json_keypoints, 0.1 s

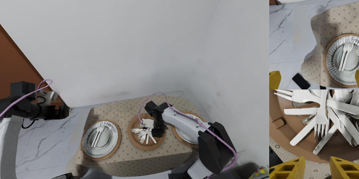R 245 -169 82, -2 -2 -100, 96 -28 -1, 31. L 279 360 303, 47 2 -88, 2 -100 -1, 94. Camera -47 -26 795, 69 -2 -73, -5 -100 -2
{"right": {"points": [247.8, -167.4, 202.2, 220.9, -162.2, 82.6, 269.8, -176.4, 81.8]}, "left": {"points": [222.9, 358.0, 408.9, 280.1, 302.7, 302.4, 277.6, 416.9, 303.0]}}

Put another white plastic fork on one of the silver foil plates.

{"right": {"points": [255.7, -157.7, 172.3, 230.4, -149.9, 52.6, 278.3, -167.2, 52.1]}, "left": {"points": [222.8, 358.0, 408.9, 280.0, 302.6, 302.5, 277.4, 417.0, 303.1]}}
